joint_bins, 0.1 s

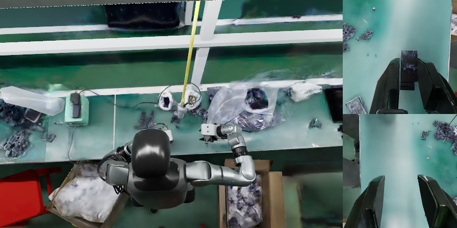R joints -3 -67 1 -8 19 -3 75, 185 -191 90, 3 66 -75, 100 -5 0, 35. L joints -30 29 -47 -40 -8 71 -29, 169 -43 45, 12 -68 -73, -99 -17 -1, 18. Camera -46 -40 1170, 30 -1 -96, -2 -100 1

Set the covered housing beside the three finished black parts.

128 128 128 128 128 128 128 111 128 128 128 128 128 128 128 45
